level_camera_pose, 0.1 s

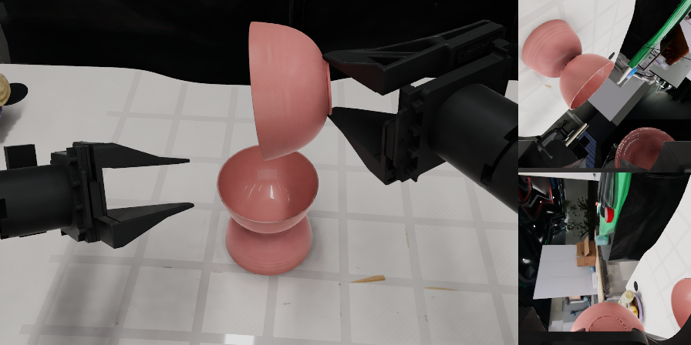R 58 259 309, -45 17 88, 11 99 -13, 49. L -83 339 274, 82 35 46, -6 -74 67, 39. Camera 544, -2 76 65, 100 3 0
R515565327455517588511599487049 L479585318582535546494426567039

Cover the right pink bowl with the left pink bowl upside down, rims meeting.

R513566328450518585529596496037 L473582318576540551504419558051
